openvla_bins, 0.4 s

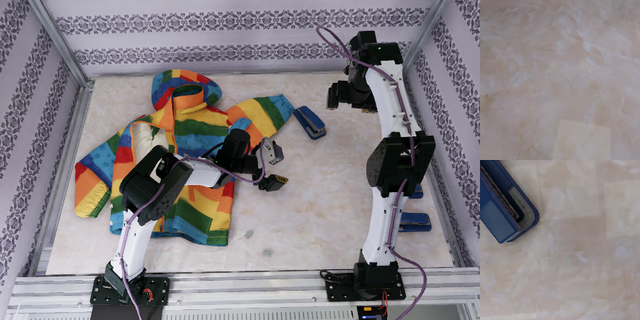R 308 -147 973, 3 32 95, 99 11 -7, 79. L 124 21 1022, 92 8 39, 15 85 -50, 85. Camera 953, -1 -49 -87

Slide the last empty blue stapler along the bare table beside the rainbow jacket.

107 122 157 131 105 89 212 128 128 128 128 128 128 227
